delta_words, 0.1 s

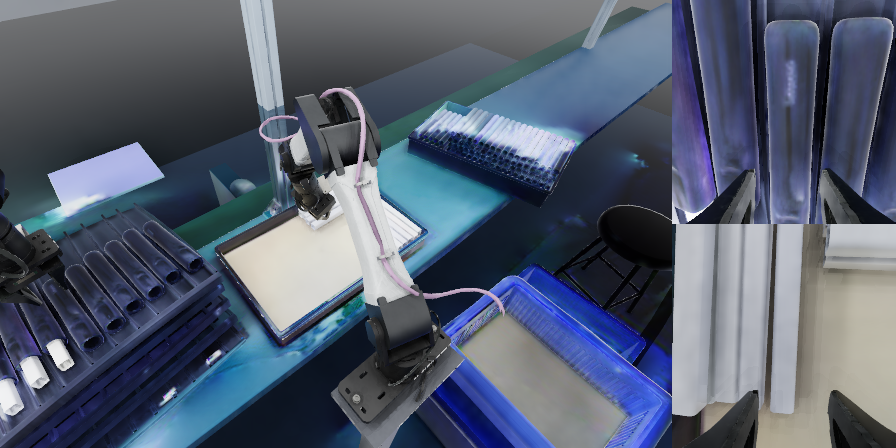R -35 693 693, 21 93 30, 69 8 -72, 37. L -460 508 322, 1 100 1, 66 -2 75, 33. Camera 755, 1 73 68, 100 -1 0

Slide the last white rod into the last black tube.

R up 2 near 5 tipnear 1 ccw 2 tipright 1 close 1 L tipaway 0 close 1
